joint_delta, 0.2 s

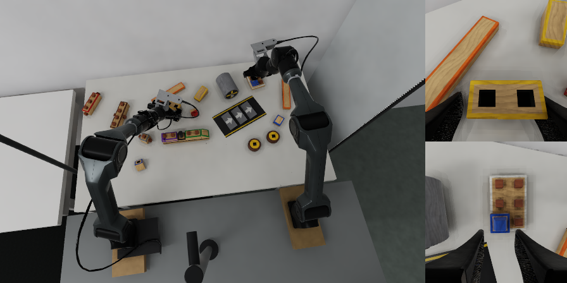R joints 2 133 -119 5 65 -13, 551 -234 87, 27 5 -96, 21 -98 1, 39. L joints -20 121 -67 54 -9 -46, 480 141 16, 61 -31 -73, -47 -88 -1, 82. Camera -46 -5 908, 37 -2 -93, -9 -100 -2

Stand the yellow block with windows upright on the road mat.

R500500500500500500499 L496496493517488486460
